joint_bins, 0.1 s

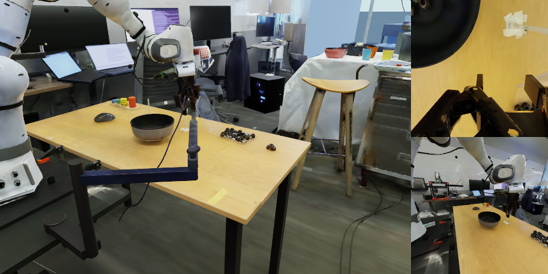R joints 4 27 -22 -110 17 141 62, 625 -183 114, 11 -1 -99, 99 0 11, 53. Camera -316 -940 501, 75 53 -39, 58 -81 0

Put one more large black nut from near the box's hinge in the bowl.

125 135 128 138 130 127 131 147
